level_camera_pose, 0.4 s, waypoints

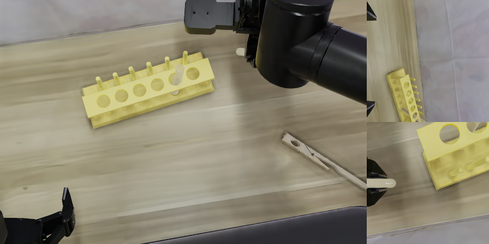R 126 884 320, -2 100 3, 7 -2 100, 13. L -218 740 70, 1 56 83, 100 0 -2, 107. Camera 941, 0 98 21, 100 0 0
R532721330498600503507498600013 L445685267501556583600500498107

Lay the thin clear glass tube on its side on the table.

R534726330511599500504499600000
